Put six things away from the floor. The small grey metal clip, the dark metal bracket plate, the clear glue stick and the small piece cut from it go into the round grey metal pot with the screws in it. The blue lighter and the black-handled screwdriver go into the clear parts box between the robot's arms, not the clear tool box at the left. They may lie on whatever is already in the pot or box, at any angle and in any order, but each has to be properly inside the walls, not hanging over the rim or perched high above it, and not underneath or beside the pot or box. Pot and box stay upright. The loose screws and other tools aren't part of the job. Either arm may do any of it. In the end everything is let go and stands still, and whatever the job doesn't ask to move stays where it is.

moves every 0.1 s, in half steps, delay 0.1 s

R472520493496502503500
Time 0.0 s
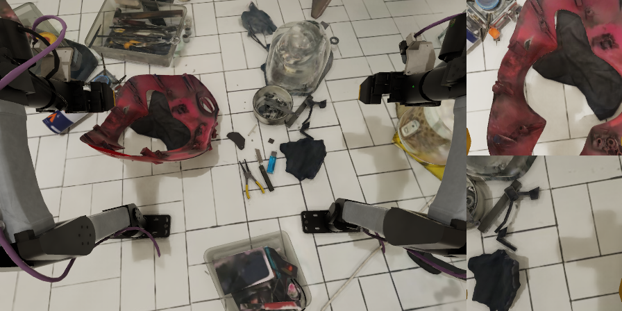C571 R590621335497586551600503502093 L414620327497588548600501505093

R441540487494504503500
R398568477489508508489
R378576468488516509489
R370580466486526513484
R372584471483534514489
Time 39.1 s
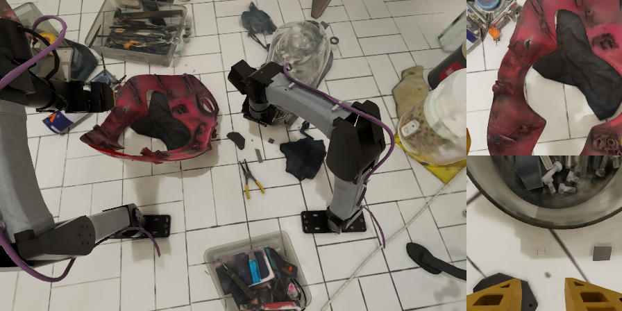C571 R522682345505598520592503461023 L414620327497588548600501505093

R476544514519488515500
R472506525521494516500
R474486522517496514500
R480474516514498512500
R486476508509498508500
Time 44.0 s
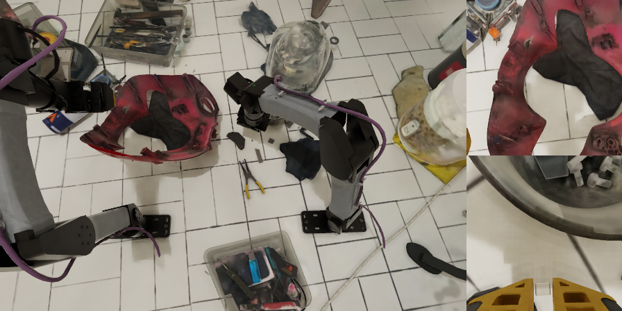C571 R518685347503597523593506464007 L414620327497588548600501505093

R512432484
R513488482497500496493
R511528485492500493493
R510526487494500494493
R508522491496500495493
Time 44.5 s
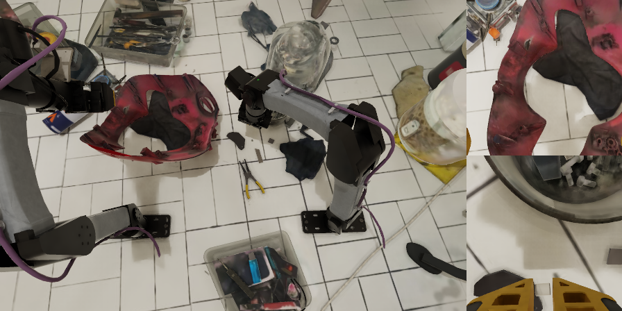C571 R519681346503598522593505464007 L414620327497588548600501505093

R503506495
R500492500
R500492500
R501492498
R501492498
R501492498
R501492498
R501492498
R501492498
R501492498
R501492498
R501490498
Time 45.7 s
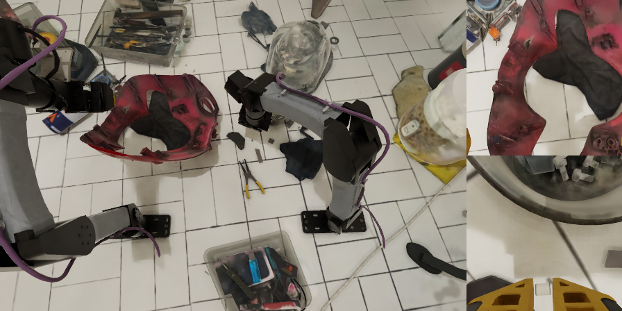C571 R519684345505598520593503464007 L414620327497588548600501505093

R500490500
R500488500
R499488502
R505460507501504503493
R509432517500508504493
R520408534493516508493
R533398544487524511493
R556432552477528508493
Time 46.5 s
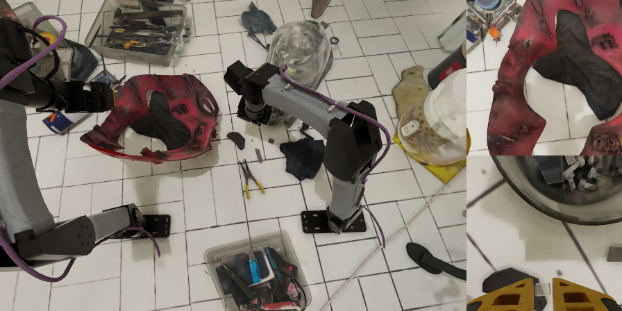C571 R518674350501598522592508462007 L414620327497588548600501505093

R568474550468530505493
R564522538462526502493
R556546531464522503493
R539570513471514502493
R526584508480508503493
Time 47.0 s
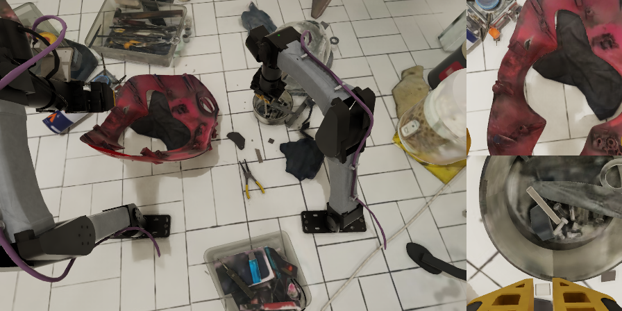C571 R529673364499599511582507444007 L414620327497588548600501505093

R512580500486504504493
R504576505494502503493
R498566508
R499558511
R499540511
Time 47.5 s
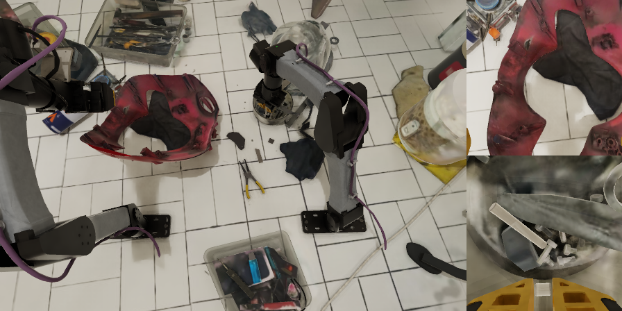C571 R532686363500600504581502441007 L414620327497588548600501505093

R499526511
R501516507
R503512504
R503512499
R503514499
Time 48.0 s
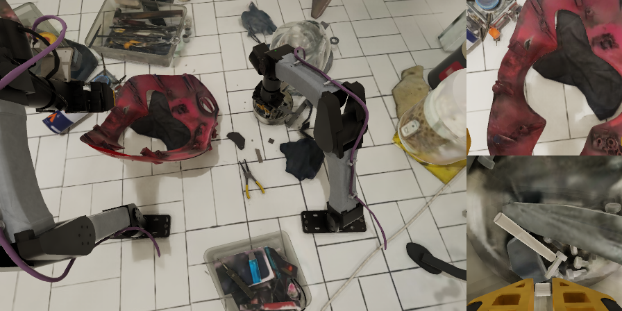C571 R531689364499600506581505441007 L414620327497588548600501505093

R505514498
R504512497
R504512497
R504512497
R505512498
R505512498
R505512498
R505510498
R505510498
R505510498
R505510498
R505508498
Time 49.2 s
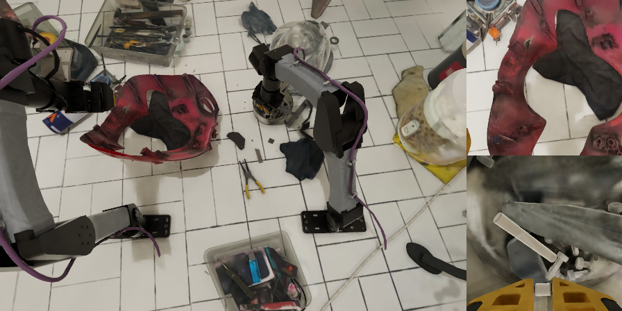C571 R531690364498600505581504441007 L414620327497588548600501505093

R504506500
hold
hold
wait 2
R500498500499498502514
R500498500499498502512
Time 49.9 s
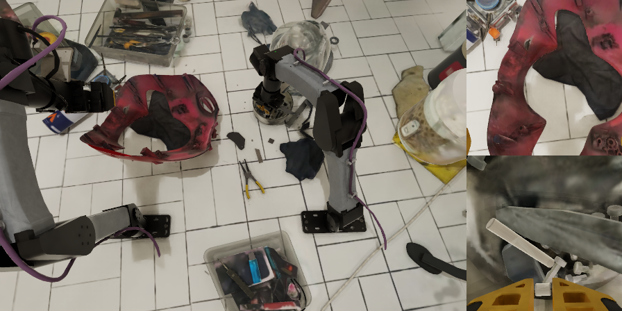C571 R532691364498600504580504441008 L414620327497588548600501505093

R502498501500498500509
hold
hold
hold
R500464500
R500428500
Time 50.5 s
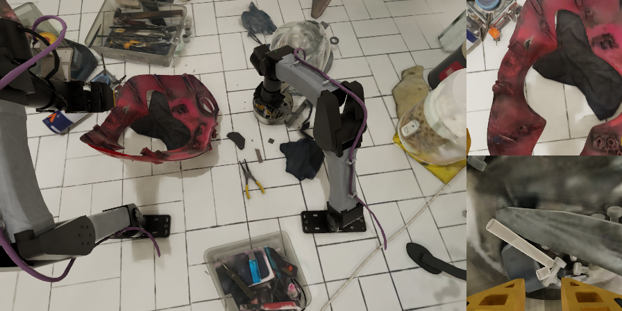C571 R532691364498600504581504441018 L414620327497588548600501505093

R501392489502480501500
R504374472502458501500
R512390433501422498500
R513392411504392500500
R512408397511372501507
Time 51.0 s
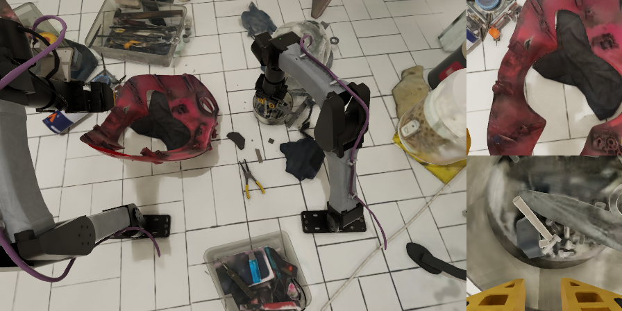C571 R531679363497600504591505460018 L414620327497588548600501505093

R504428395514358503507
R499470403517350503506
R495498424520348505500
R492534449525348505500
R484554471528350507500
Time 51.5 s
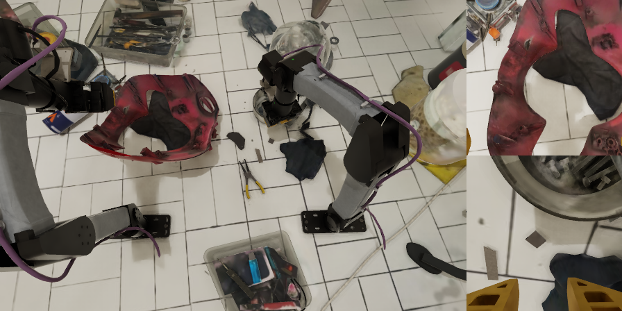C571 R533675337495600498591505542026 L414620327497588548600501505093

R479564497527384508500
R475562520528418511500
R472526533527452513500
R472502533524472511500
R475484527517484510500
